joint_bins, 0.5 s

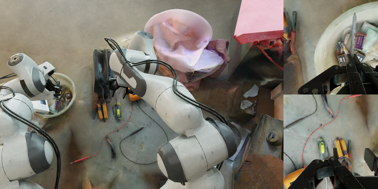R joints 16 0 -5 -121 29 107 7, 456 -55 263, -28 42 -86, 22 90 37, 50. L joints -3 15 6 -118 -13 128 21, 569 265 148, -6 -14 -99, 17 97 -15, 5. Camera -10 -74 1315, 39 -8 -92, -20 -98 0

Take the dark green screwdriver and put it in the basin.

128 128 128 129 128 127 128 145 127 152 134 150 143 139 110 0
